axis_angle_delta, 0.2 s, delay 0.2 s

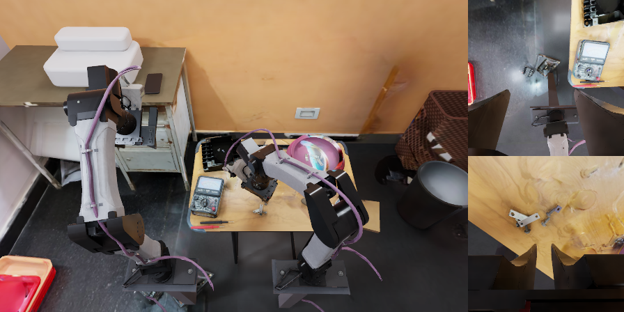R 229 -100 62, 9 5 -99, 85 -52 5, 19. L 273 269 312, 48 -1 -88, -3 -100 -1, 87. Camera -178 -24 905, 57 4 -82, 2 -100 -3

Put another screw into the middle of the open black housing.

right position: -2.8 0.5 -3.0; rotation: -0.23 0.34 0.91 11.4; gripper: 1.9
left position: 0.0 0.0 0.0; rotation: 0.03 -0.92 -0.40 0.1
